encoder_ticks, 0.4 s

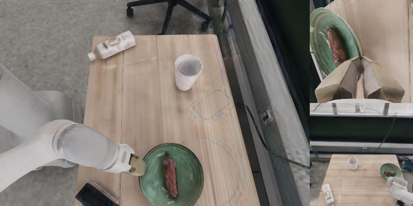R joints -50 47 69 108 -91 48 -9, 479 -288 66, 55 -15 -82, -79 22 -57, 8. Camera 501 -382 712, 5 45 -89, 100 -9 1
1479,2583,2833,3281,1014,2593,1945,8

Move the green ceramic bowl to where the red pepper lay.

1491,2581,2940,3382,982,2703,2075,0
